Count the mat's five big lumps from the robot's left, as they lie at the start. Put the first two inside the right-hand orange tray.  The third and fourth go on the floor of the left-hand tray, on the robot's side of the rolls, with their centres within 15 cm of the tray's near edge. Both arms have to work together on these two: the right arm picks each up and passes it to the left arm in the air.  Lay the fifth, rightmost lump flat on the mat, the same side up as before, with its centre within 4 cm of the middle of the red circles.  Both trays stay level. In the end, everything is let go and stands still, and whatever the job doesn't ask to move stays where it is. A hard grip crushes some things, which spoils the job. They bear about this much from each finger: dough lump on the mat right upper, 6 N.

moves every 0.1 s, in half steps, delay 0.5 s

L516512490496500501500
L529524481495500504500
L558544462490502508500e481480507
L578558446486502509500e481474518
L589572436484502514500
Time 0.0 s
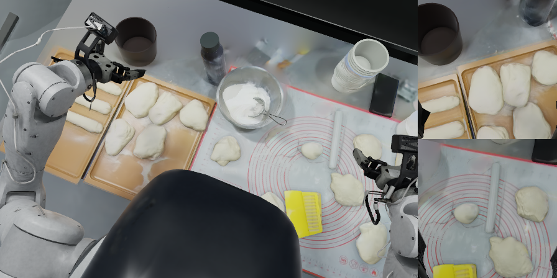C575 R608684291509559580599500489120e595683172 L450681356548560564580501440120e385685260

L595574434483502512500
L601572433483504511500e527496550
L603570433483504511500e536494557
L594572436484504514500
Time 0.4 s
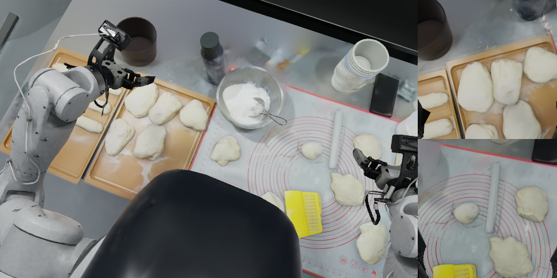C575 R608684291509559580599500489120e595683172 L459689350544566561581500441120e385684262

L598572435483504512500
L599572434483502511500
L599572434483502511500e582506549
L599574434481502513500e583498553
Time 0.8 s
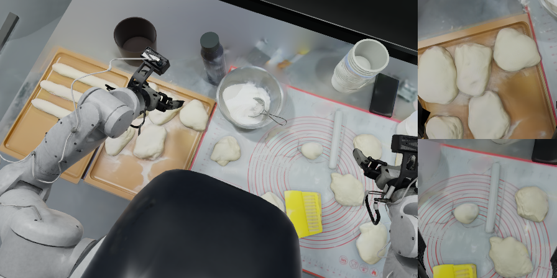C575 R608684291509559580599500489120e595683172 L477704337537576553581500442120e391684270

L595572440484502514500
L593568441485502512500
L586566443485502512500
L565552455489502510500
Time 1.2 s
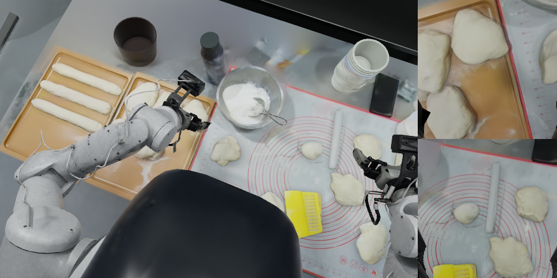C575 R608684291509559580599500489120e595683172 L496718324531585543581499442120e405687278

L546536468492500507500
L522518485
L509506495
hold
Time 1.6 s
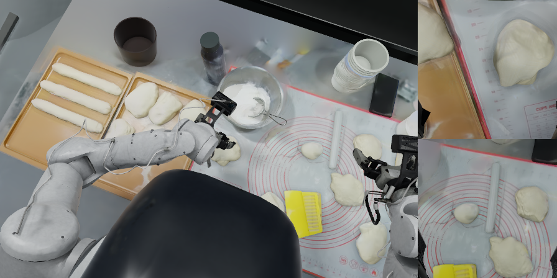C575 R608684291509559580599500489120e595683172 L514733313524592533581500441120e421687285

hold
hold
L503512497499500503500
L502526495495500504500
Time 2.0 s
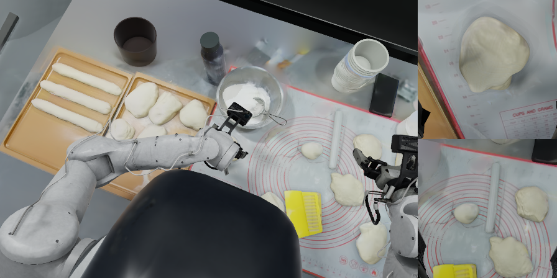C575 R608684291509559580599500489120e595683172 L519737309521593529581501441120e429688286

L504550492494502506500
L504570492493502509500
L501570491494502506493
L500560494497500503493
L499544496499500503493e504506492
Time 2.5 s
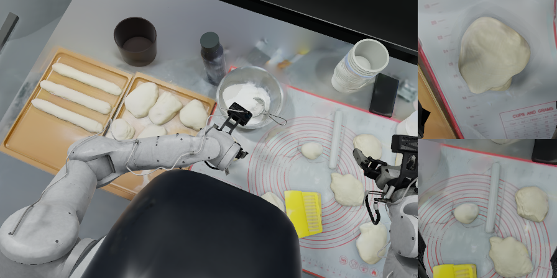C575 R608684291509559580599500489120e595683172 L520739308520594528581501441120e430688285

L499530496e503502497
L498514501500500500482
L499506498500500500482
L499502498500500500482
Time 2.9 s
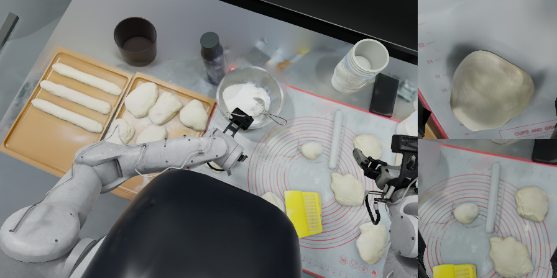C575 R608684291509559580599500489120e595683172 L520752308516595525580502440115e433690282

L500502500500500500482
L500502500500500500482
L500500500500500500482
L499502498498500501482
